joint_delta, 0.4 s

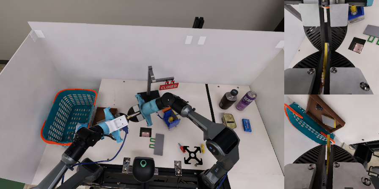R joints 40 100 -81 48 50 67, 247 117 190, -1 75 -66, -76 -44 -49, 8. L joints -29 43 -38 -13 38 53, 221 141 208, 64 -47 -61, -77 -43 -47, 5. Camera -142 44 952, 57 2 -82, 6 -100 1

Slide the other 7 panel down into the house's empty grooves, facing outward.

R501504501506496503492 L500503497503502499495
